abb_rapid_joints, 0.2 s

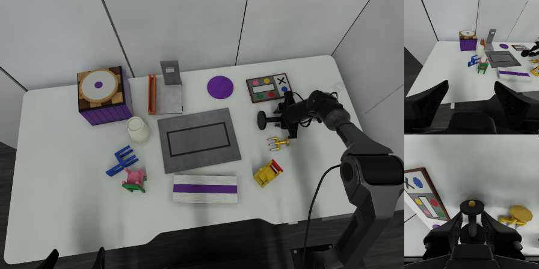R joints -6 124 -83 22 43 69, 460 -296 29, 26 24 -94, -97 4 -26, 39. L joints -4 0 -26 -2 63 0, 106 289 219, 84 -9 -54, -8 -100 4, 100. Camera 109 12 860, 36 -4 -93, -12 -99 0
T_ROB_R: MoveAbsJ [-6.3,123.9,-83.4,22.1,43.0,69.1], vmax, fine, tool0;
T_ROB_R: g_MoveTo 39.0;
T_ROB_L: MoveAbsJ [-3.8,-0.4,-26.4,-2.2,63.4,0.2], vmax, fine, tool0;
T_ROB_L: g_MoveTo 99.8;

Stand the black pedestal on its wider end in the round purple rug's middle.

T_ROB_R: MoveAbsJ [-6.3,123.9,-82.7,22.2,42.2,68.5], vmax, fine, tool0;
T_ROB_R: g_MoveTo 37.8;
